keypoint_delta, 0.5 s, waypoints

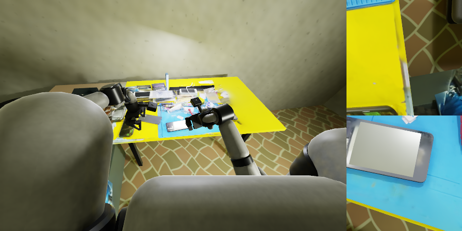R 117 494 442, -24 79 56, 91 -1 40, 89. L -162 469 417, 18 98 -1, -4 -1 -100, 89. Base. Camera 626, 0 71 70, 100 -1 0

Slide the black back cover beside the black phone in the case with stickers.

R500500500500500500500500500 L500500500500500501500499501 B525502492
